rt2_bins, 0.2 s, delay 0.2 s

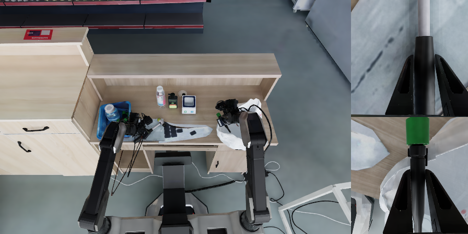R 531 -303 120, 48 7 -87, 36 -92 12, 15. L 527 160 22, 37 -44 -82, -78 -62 -2, 22. Camera -114 -12 1153, 55 0 -83, -3 -100 -2

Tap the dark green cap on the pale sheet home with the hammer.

0 128 163 120 138 129 167 255 127 127 135 128 128 128 255
